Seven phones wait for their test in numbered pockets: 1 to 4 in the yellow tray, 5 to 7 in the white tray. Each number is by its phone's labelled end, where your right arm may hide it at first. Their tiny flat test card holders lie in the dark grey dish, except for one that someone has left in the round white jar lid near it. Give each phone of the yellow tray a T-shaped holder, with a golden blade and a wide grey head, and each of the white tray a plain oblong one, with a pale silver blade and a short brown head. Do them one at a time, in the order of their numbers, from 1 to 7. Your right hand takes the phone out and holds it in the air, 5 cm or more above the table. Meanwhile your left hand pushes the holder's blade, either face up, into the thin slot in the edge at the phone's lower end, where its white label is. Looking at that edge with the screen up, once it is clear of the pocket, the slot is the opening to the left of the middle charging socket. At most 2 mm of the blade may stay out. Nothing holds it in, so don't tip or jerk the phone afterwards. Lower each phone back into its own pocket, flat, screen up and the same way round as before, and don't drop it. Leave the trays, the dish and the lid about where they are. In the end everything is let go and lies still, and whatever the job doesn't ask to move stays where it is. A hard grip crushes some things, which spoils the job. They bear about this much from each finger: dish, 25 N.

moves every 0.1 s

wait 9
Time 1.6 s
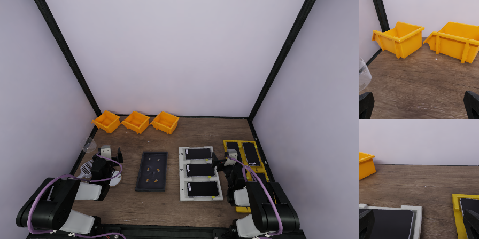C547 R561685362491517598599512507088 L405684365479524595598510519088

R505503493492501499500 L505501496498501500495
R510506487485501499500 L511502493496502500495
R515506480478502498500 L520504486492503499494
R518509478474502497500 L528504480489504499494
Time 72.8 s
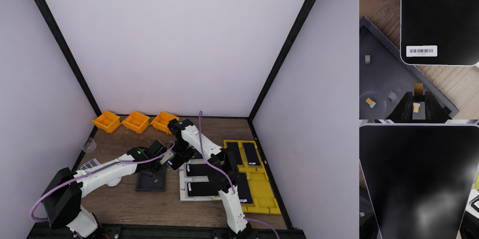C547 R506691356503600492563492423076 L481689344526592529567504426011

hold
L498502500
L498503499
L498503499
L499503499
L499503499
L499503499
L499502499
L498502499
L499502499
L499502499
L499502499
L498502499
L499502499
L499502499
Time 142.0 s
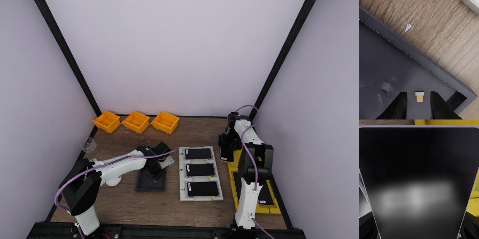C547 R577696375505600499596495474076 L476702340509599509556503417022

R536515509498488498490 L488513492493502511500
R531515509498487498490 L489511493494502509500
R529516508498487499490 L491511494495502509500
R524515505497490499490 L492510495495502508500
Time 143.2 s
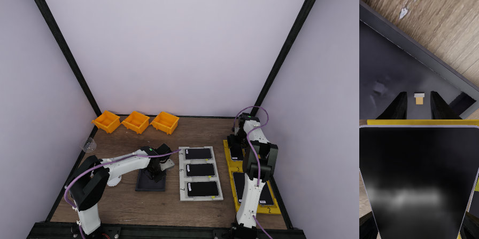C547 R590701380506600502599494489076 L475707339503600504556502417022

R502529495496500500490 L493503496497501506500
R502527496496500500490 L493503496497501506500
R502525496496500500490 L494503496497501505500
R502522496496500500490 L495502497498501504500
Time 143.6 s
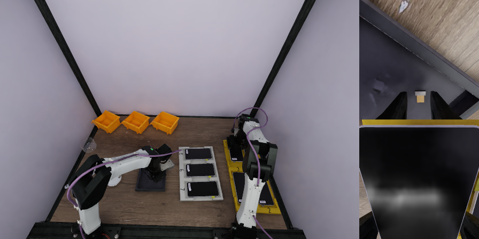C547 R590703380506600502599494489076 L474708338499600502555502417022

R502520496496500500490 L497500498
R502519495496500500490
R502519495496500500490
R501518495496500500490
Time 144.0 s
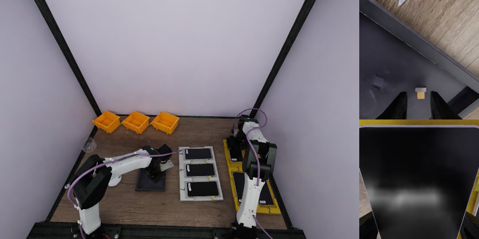C547 R590706379506600500599494489076 L473708338498600501555502416022

R501513496
R501505498
hold
R501496500
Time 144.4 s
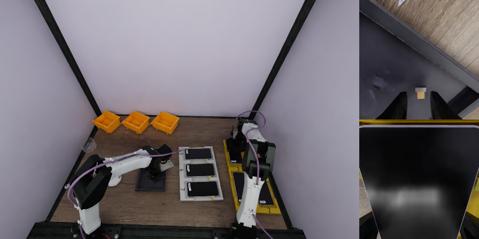C547 R590709378505600498599495489076 L473708338498600501555502416022

R501496500
R501496500
R500496500
R500496500
R500496500
R500497500
R500497500
R500497500
R500497500
R500497500
R500497500
R500497500
R500497500
R500497500
R500497500
R500497501
R501497501
R502497501
R503497502
R502500502
R501503501500500500490
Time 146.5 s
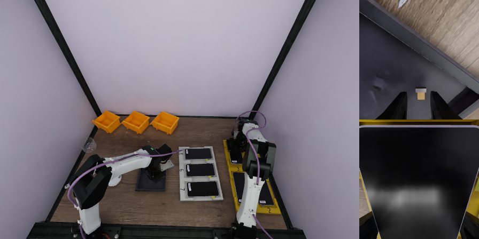C547 R591709378506600498599494489076 L473708338498600502555503416022

R500506501
R499508500498500500490
R499510499
R499511498497500501490
R499513498497500501490
R498514498496500501490
R498515498496500501490
R499516498496500501490
R499515499497500501490
R499516499497500501490
R499516499497500501490
R499516498496500501490
R499516498496500501490
R499515498496500501490
R499512499
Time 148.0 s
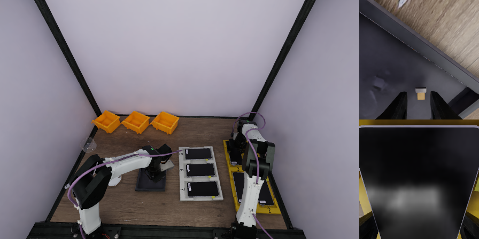C547 R591711378505600496599494489076 L473708338498600502555503416022

R499505501
R499502501
R499502502
R499502501
hold
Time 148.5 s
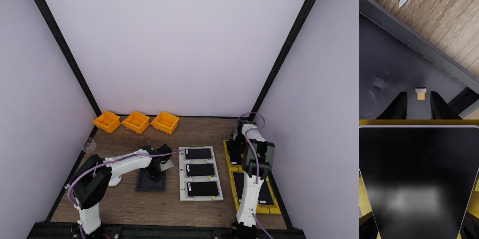C547 R591712377505600494599494489076 L473708338498600502555503416022

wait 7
R500501500 L499502498
R500500500 L498504497499500501500
R500500500500500500514 L498506497
R500500500500500500513 L497507496498500502500
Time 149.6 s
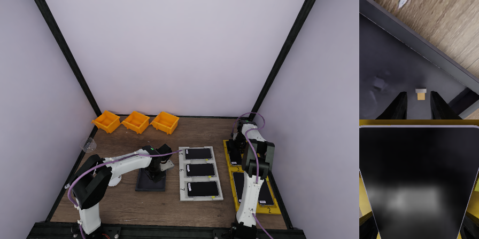C547 R591712378505600494599494489082 L473708338498600502555503416022

R500488500500500500512 L497509495497500502500
R500475499 L497509495497500502500
R507467499 L497508495497500502500
R514460499501500500500 L497507496498500502500
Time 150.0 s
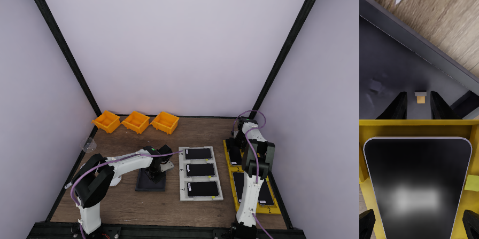C547 R592709379505600496599494489087 L473710338496600500555502416022

R528469496 L497506496
R541479491500500500500 L497506496
R545487490 L497505496
R545493491 L497506496498500502500
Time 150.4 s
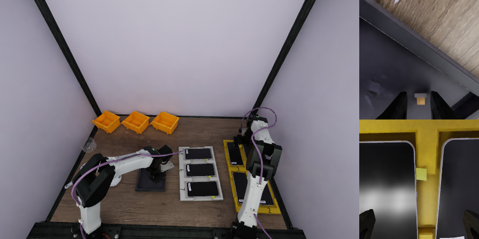C547 R603703379506600499599494486087 L473710338496600500555502416022

R538495493499497500500 L497506496
R531494496500497500500 L497506495498500502500
R523493495500497500500 L497504496
R517496496 L497503496
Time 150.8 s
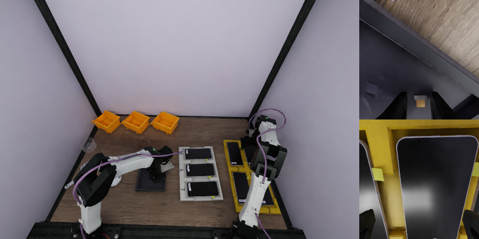C547 R613704379506600499599493487087 L473711337495600499555502416022

R513500496 L497503496
R510503496 L498504496
R508504496 L497504496
R508504496 L497504497
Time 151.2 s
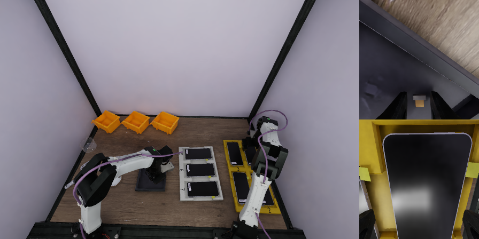C547 R615706378506600498599494488087 L473711337495600499554502416022

R507504498 L497504497
R505504498 L497505497498500502500
R504505498 L497504497
R503505497 L497504498
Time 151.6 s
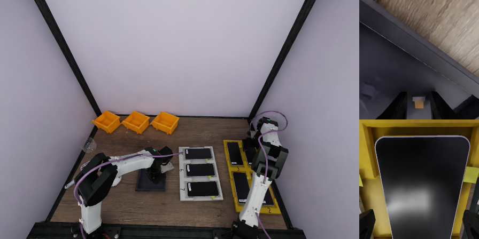C547 R616707378506600498599494488087 L472712337494600498554501416022

R502502496 L498502498
R502501496 L498502498
R502500495 L498502498
R502500495 L498502498
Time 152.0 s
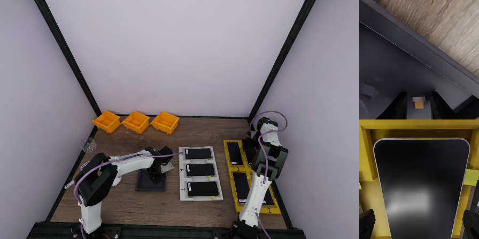C547 R617708379507600499599493488087 L472712337494600498554501416022

R501500494 L498502498
R501500495 L498502498
R501499496 L498502498
R501497499 L498502498
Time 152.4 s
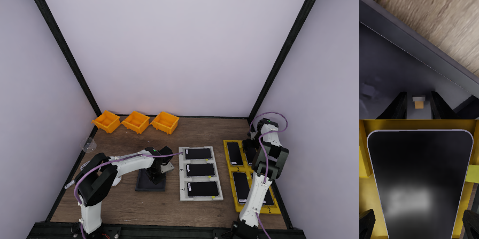C547 R617709377506600498599494489087 L472712337494600498554501416022

R500496500 L498502498
R500496500 L498502498
R499496500 L498502498
R499496500 L498502498
R499496500 L498502498
R499497500 L499502499
R499497500 L499502499
R500497500 L499501499
R500497500 L499502499
R499497500 L499502499
R500497501
R500497501
R500497500 L499501499
R500497501 L499501499
R500497501 L499501499
R500497501
R500497501
R500497501
R500497501 L499502499499500500495
R500498501 L499501499499500500495
L499502499499500500495
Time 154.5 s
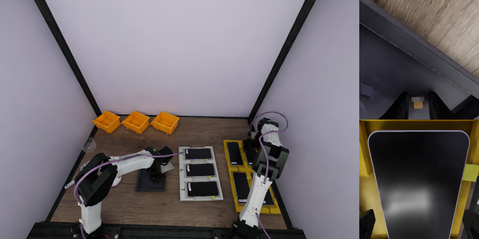C547 R617708377506600498599494489087 L473712337495600498554501416019

L499502500500500501494
L499502500500500501495
L499502500500500501494
L499501500500500501495
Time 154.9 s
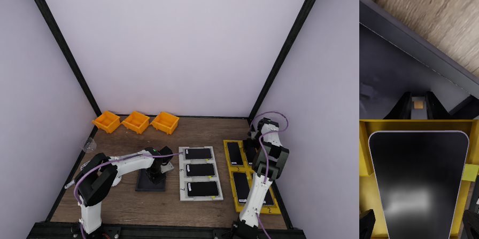C547 R617708377506600498599494489087 L473712336495600498554501416013

L499502500500500501495
L499501500500500501495
L499501500500500501495
L499501500500500501495
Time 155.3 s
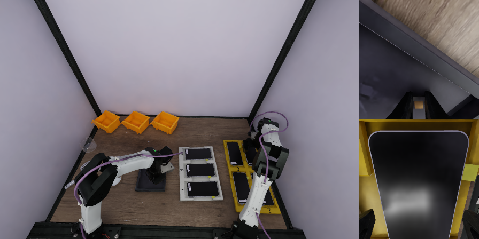C547 R617708377506600498599494489087 L473712336495600498554501416011

L500499501501500500507
L500496502
L501491503502500498500
L502487504503500497500
L501486504503508497500
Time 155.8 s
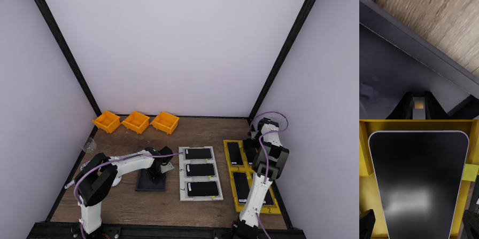C547 R617708377506600498599494489087 L473712336495600498554501416011

L501486504503515497500
L500486505503523497500
L500486504503527497500
L500485504503529497500
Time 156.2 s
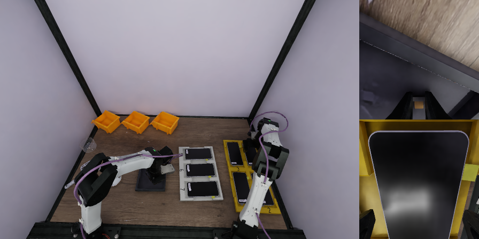C547 R617708377506600498599494489087 L473712337495600499539501408011

L499485504503530498500
L498484504502530498500
L498484505502531497500
L498484505502531497500
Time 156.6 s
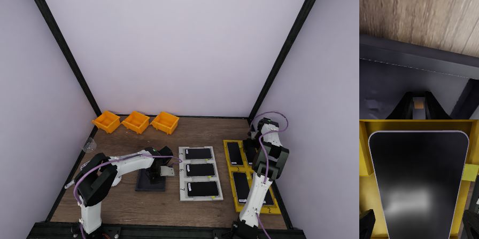C547 R617708377506600498599494489087 L473712336494600499513500401011

L498484506502531497500
L498484506502530497500
L499483507502530497500
L499484507503530497500
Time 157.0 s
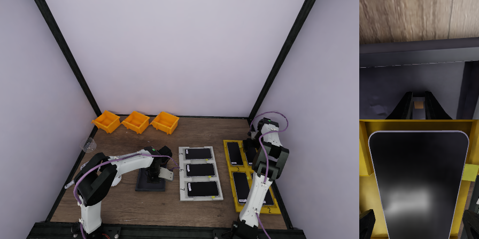C547 R617708377506600498599494489087 L473712336494600500485499401011

L499484508503530497500
L500484509503530496500
L500484509503530496500
L500485509503530496500
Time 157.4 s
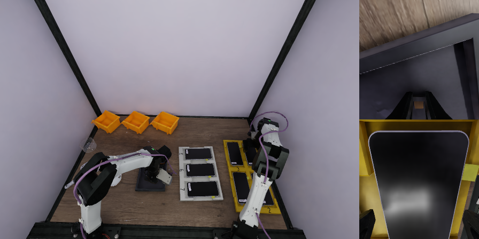C547 R617708377506600498599494489087 L472712336494600500460498408011

L501485509503530497500
L501486509503530497500
L501486509502530497500
L501487509502530497500
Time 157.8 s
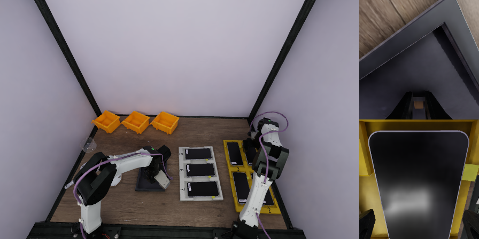C547 R617708377506600498599494489087 L472712336495600501437497422011

L501487510502530497500
L501488510502531497500
L501489510502531497500
L502489511502530497500
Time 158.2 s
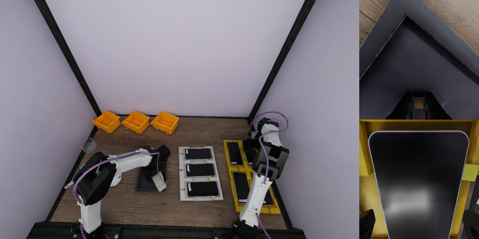C547 R617708377506600498599494489087 L471712335495600501418497442011

L502490511502530497500
L503491511503522497500
L503493511503515497500
L504494512503508497500
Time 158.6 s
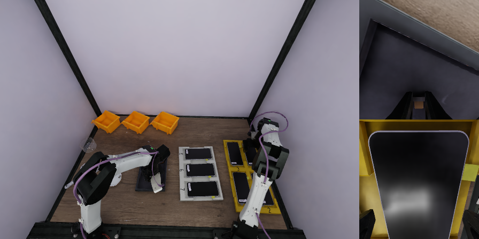C547 R617708377506600498599494489087 L471712335495600501409496459011

L505496511503505496500
L505497511503503496500
L505498511503502496500
L504499511503501497500
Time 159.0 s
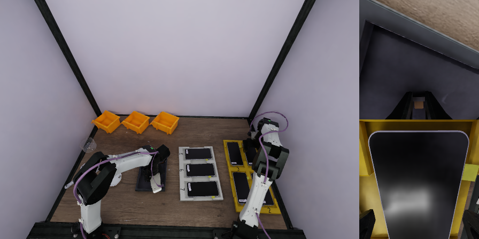C547 R617708377506600498599494489087 L471712335495600501408496461011

L504499510503501497500
L504499510503501497500
L504500510503501497500
L504500510503501497500
L504500510503501496500
L504500510503501496500
L505500510503501497500
L504500510503501497500
L504500511503501497500
L504500510503501497500
L504500510503501496500
L504500510503501496514
L505500510503501497511
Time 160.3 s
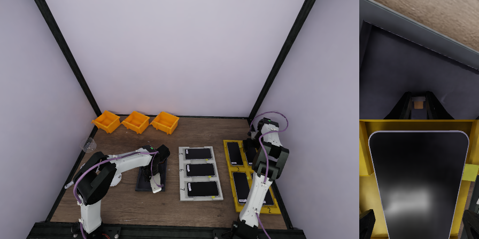C547 R617708377506600498599494489087 L470712334494600500408495462018

L505500511503501496508
L509500513504501495500
L509500513504501495500
L509500513504501495500
L509497513504501495500
L509495513504501495500
L509490513504501495500
L509486513504501495500
L509482513504501495500
L509479513504501495500
L510479514505489495500
L510479514505477495500
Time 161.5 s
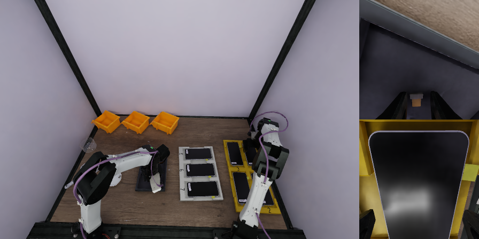C547 R617708377506600498599494489087 L470712335494600500409495459022

L508481512505458496500
L508481511505443496500
L508481511505430496500
L508481511505421497500
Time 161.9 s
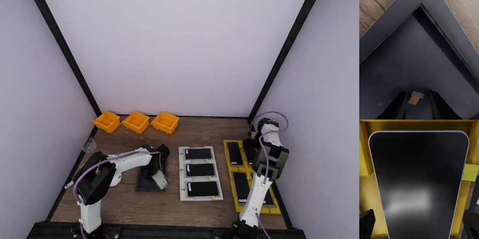C547 R617708377506600498599494489087 L470712336492600500438495422022

L508481511506416497500
L508481511506414497500
L509482512506412497500
L509482512506412497500
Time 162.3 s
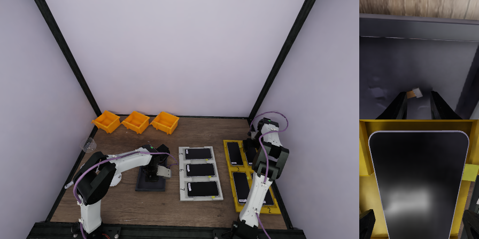C547 R617708377506600498599494489087 L468711337490599497510498401022

L509482512506414497500
L510482512506417496500
L510482513506427496500
L511482513506435496500
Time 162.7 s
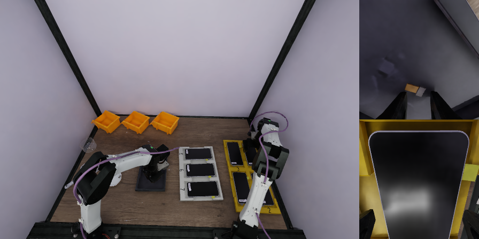C547 R617708377506600498599494489087 L466711337490599493574503432022

L511482513511449494500
L511482514516460494500
L511482514521469494500
L510480515524473494500
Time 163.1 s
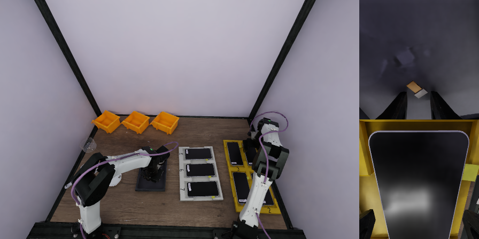C547 R617708377506600498599494489087 L465712336490599497593509465022

L511479517526475493500
L511479520527476493500
L511479521528476493500
L511480522529476493500
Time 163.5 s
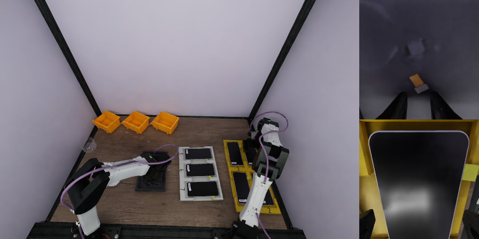C547 R617708377506600498599494489087 L464711335488598512598514485022

L511480523530476493500
L511480524530476492500
L512480525530476492500
L512480526531475492500
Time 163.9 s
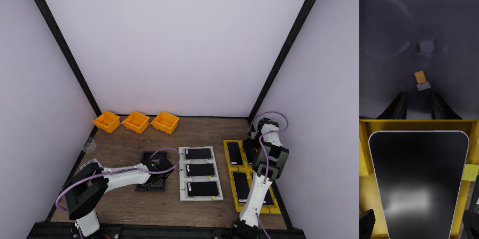C547 R617708377506600498599494489087 L464710334483594528599516505022

L512480526531475492500
L509481523530475493500
L506483519528476494500
L504484517528476495500
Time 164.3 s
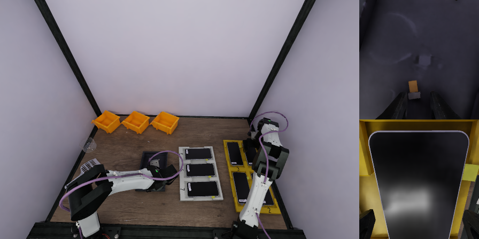C547 R617708377506600498599494489087 L466709336477587544596511527022

L503484516523482495500
L504483515517487495500
L505482515513492494500
L506482514510495495500
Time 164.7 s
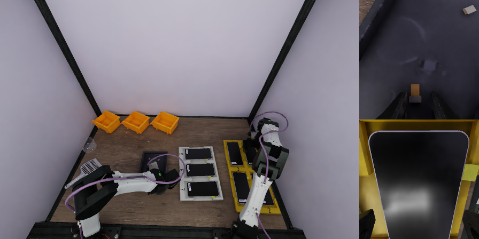C547 R617708377506600498599494489087 L465710336473582550592507538022

L506483513509497495500
L507483512508498496500
L507485511507498496500
L507486509506499496500
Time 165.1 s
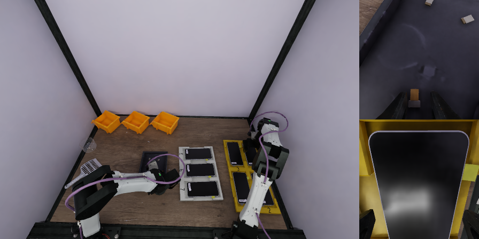C547 R617708377506600498599494489087 L465708338472580553591505540022

L508488507504500496500
L508489506503500496500
L506491503502501497500
L503495502
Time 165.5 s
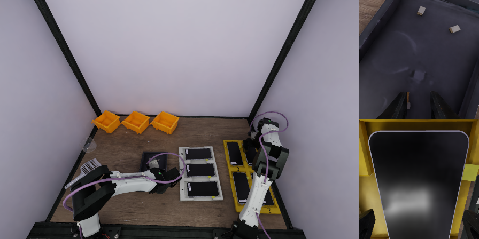C547 R617708377506600498599494489087 L467706340475579556591500541022

hold
L499502499
L499503498
L499503498
L498503498
L498503499
L498503499
L498503498
L499503498
